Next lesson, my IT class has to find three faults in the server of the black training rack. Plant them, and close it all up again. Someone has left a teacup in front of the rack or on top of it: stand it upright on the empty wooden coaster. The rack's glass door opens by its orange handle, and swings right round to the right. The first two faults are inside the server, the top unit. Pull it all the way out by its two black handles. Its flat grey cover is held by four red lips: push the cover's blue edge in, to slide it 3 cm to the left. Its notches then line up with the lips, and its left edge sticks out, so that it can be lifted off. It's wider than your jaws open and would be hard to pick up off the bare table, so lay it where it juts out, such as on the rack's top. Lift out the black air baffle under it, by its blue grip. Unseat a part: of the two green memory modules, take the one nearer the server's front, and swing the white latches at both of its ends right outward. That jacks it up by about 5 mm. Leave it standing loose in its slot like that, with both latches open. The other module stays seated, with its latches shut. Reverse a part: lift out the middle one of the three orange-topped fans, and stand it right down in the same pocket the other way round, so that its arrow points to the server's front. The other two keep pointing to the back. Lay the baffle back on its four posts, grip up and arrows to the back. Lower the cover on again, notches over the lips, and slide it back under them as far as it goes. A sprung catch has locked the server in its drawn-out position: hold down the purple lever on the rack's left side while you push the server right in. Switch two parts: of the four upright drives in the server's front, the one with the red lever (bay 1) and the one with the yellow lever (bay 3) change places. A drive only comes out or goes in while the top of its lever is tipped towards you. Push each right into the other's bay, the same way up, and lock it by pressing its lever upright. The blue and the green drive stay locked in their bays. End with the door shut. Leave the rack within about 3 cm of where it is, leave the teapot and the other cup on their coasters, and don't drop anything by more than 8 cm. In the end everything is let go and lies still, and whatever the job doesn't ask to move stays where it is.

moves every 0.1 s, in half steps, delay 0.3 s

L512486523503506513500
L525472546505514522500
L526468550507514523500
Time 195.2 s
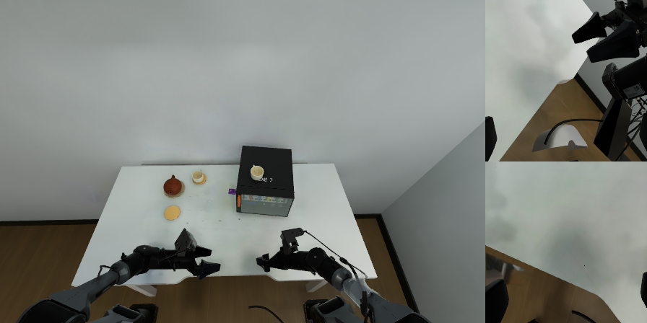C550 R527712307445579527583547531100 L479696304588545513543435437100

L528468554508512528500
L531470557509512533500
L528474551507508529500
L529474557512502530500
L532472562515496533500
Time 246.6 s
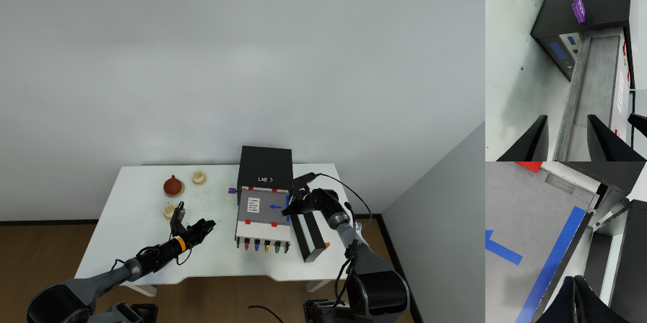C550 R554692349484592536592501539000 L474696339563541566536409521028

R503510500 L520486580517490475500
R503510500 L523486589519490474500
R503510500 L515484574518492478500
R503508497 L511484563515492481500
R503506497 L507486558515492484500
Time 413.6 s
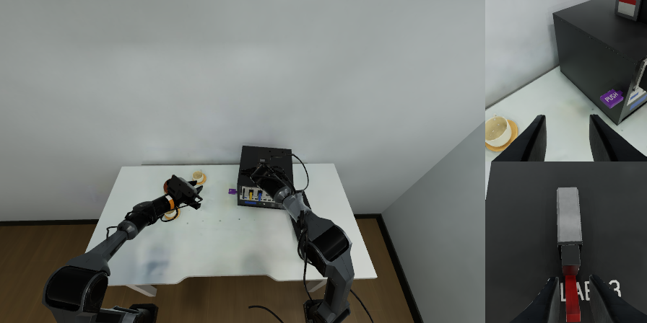C550 R523679383508577564599499489022 L459677369555539574578506438029

R497502516
R497502516
R497502516
R499500514
R500496510
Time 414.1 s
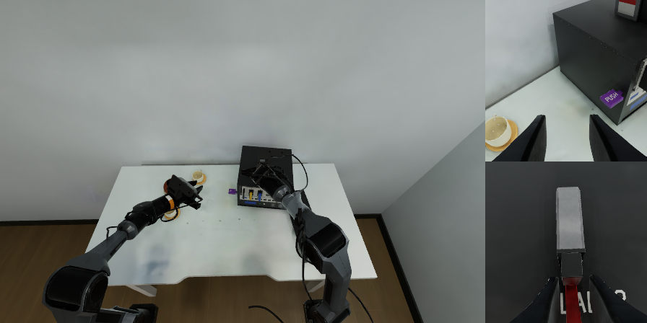C550 R523682385508577563599499489022 L459677369555539574578506438029

R498492506
R498490506
R497490503
R497490503503502503477
R497490503503502503477
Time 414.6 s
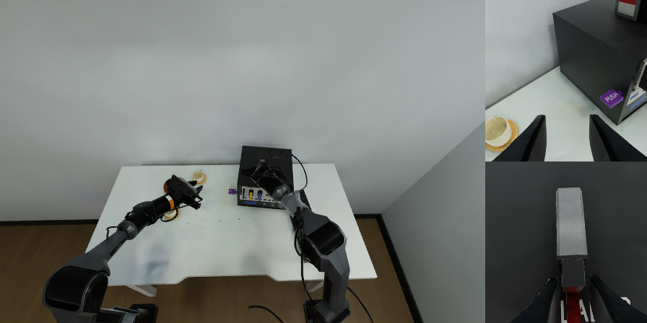C550 R524684386508577564599499489022 L459677369555539574578506438029

R497490503503502503487
R497490503502500501487
R497490503502500501487
R497490503
R500490503
R500490503
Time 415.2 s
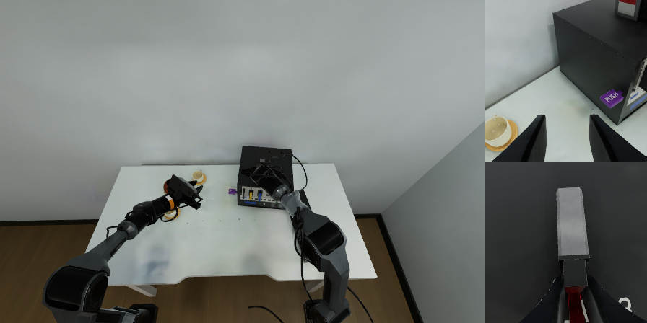C550 R523684387508577564599500489014 L459677369555539574578506438029

R500490503
R500490503
R502490501
R502490501
R502490501
R502490501
R502490501
R502490501
R502492501
R501496498
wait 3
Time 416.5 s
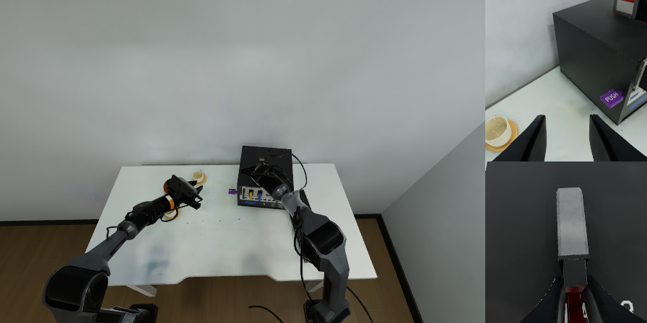C550 R523683387507576564599500489014 L459677369555539574578506438029

R502474494
R503450490
R505452463503500500490
R506462435
R505480424
R503494417504500501490
R503498417
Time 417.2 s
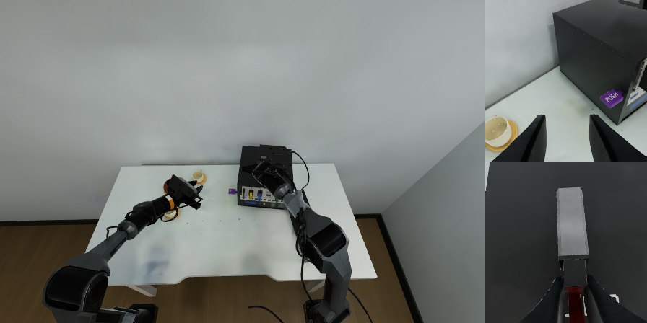C550 R525677383508576564599500488014 L459677369555539574578506438029

R501498416507498501490
R500496418507496501490
R501496416509496502490
R502496419507498501490
R503502417506498502490
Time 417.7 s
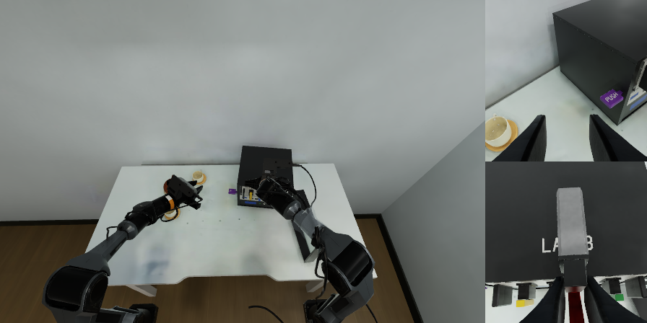C550 R527676365509576565599499487014 L459677369555539574578506438029

R506510417
R509514425504500498490
R509540451
R507564475
R506570487
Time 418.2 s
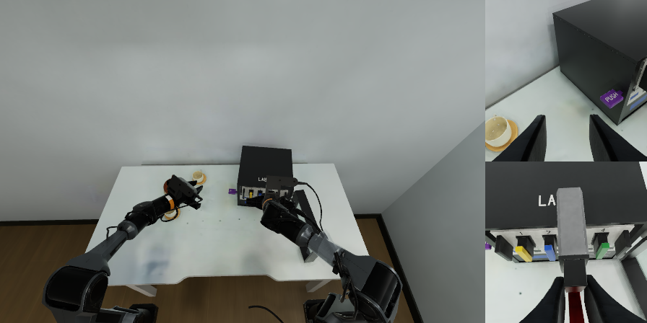C550 R528676348506574568599501490014 L459677369555539574578506438029

R495576496
R492578501
R492578504
R495558503
R496546507
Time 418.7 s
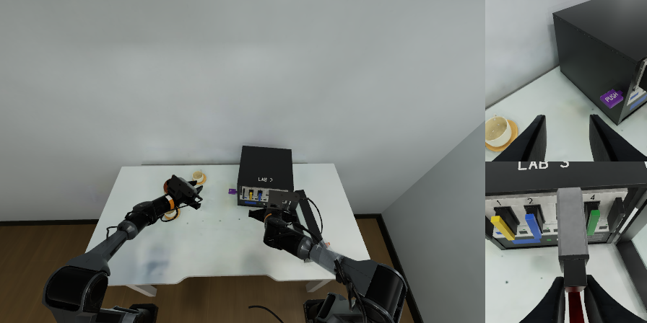C550 R530689344509573568599500487014 L459677369555539574578506438029

R500540513
R503540513
R502536510
R503526513
R503518515
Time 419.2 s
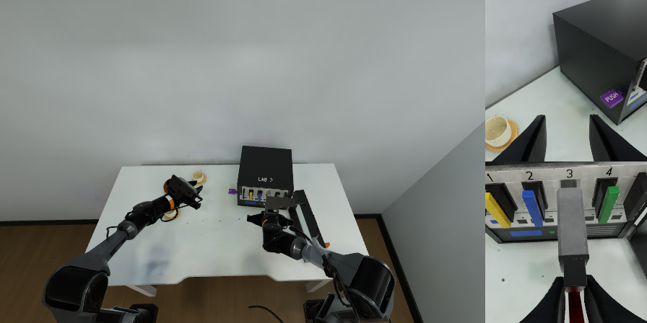C550 R529698346507572569599501489014 L459677369555539574578506438029

R503514515
R502510517
R499506520
R497504516
R498504512
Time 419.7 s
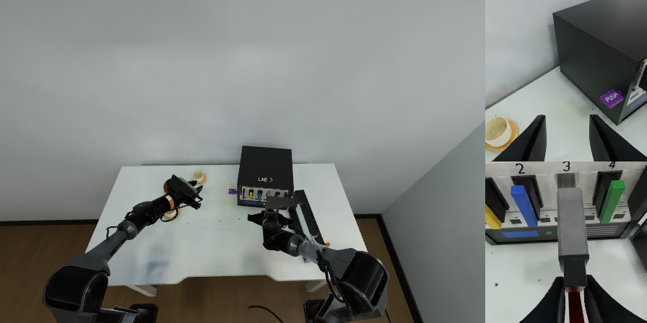C550 R530701348507573568599501488014 L459677369555539574578506438029

R496504507
R498504506
R497504503
R497504503
R497504503
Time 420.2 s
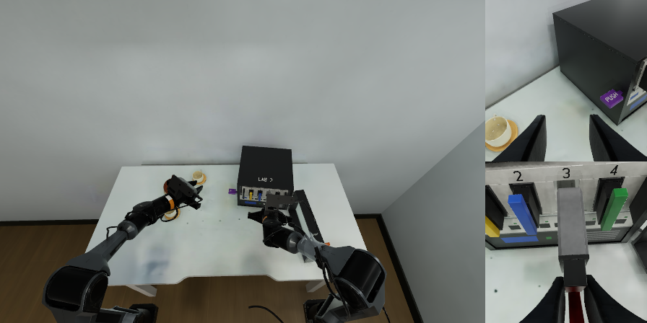C550 R530701350507573568599502488014 L459677369555539574578506438029

R497504503
R497504503
R497504503
R497504503
R497504503
R497504503
R499502502
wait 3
R501504506
R501506511
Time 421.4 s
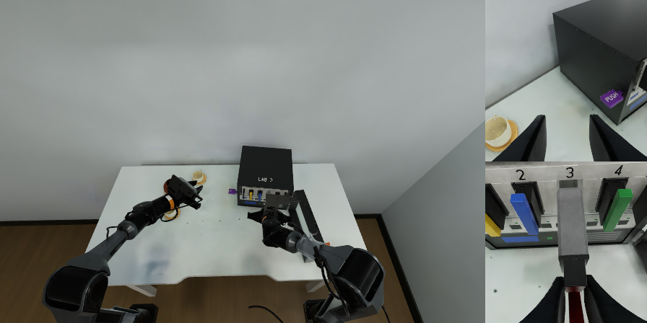C550 R529702351507573568599501489014 L459677369555539574578506438029

R502504517
R502502520
R502500520
R500500513
R500498513
R500498513
R500498516
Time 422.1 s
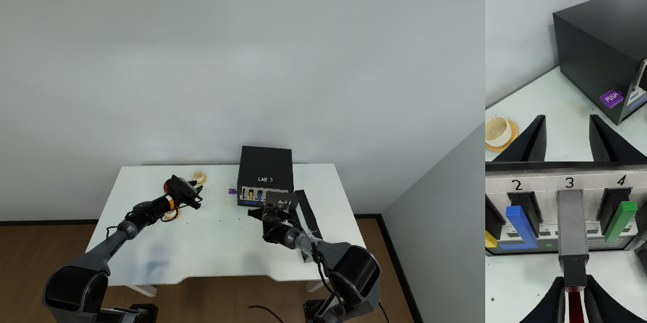C550 R530703354507573568599501489014 L459677369555539574578506438029

R500498510
R499498504
hold
hold
hold
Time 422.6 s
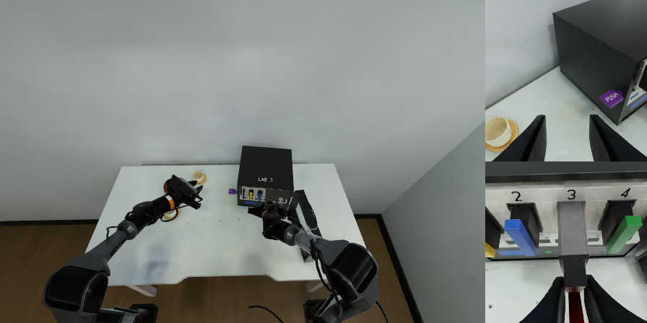C550 R530703356507572569599500490014 L459677369555539574578506438029

R500498518
R502498533
R502498535
R502498533
R500498528
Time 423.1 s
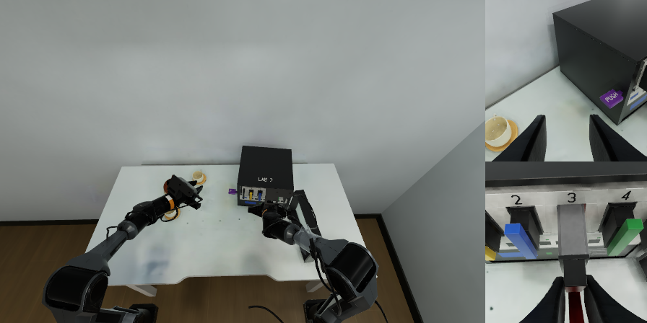C550 R530703359507573568599500489014 L459677369555539574578506438029

R500498526
R501498521
R502498517
R500498516
R500498516
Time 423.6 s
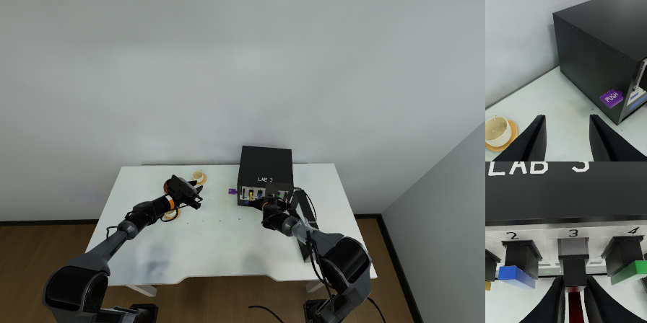C550 R531703365508573568599500489014 L459677369555539574578506438029

R500498518
R500498513
R500498510
R500500510
R501500511
